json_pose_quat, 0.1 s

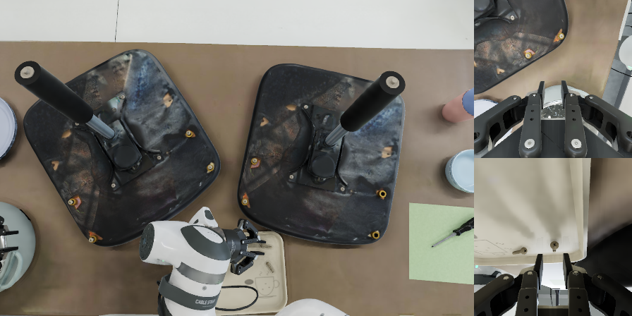R 339 -61 36, -12 -70 -71, 99 -16 -2, 27. L 377 439 273, 0 -1 -100, -100 -7 0, 26. Camera 450 15 874, 15 -1 -99, 1 -100 1
{"right": {"position": [0.339, -0.061, 0.036], "rotation": [0.244, 0.701, 0.601, -0.297], "gripper": 0.027}, "left": {"position": [0.377, 0.439, 0.273], "rotation": [0.004, 0.731, -0.682, 0.004], "gripper": 0.026}}

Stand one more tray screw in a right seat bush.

{"right": {"position": [0.339, -0.065, 0.038], "rotation": [0.251, 0.699, 0.601, -0.294]}}
